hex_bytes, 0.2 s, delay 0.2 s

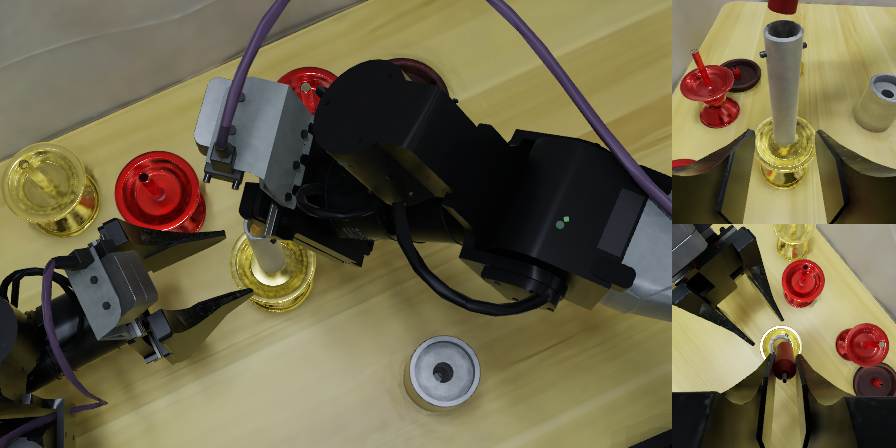R -44 701 181, -77 61 19, 23 -1 97, 16. L -91 819 161, 88 3 47, 47 -2 -88, 49. Camera 958, 0 97 23, 100 0 0

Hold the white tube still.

8037E28298037F780CFE87BA7F78738008438076E5
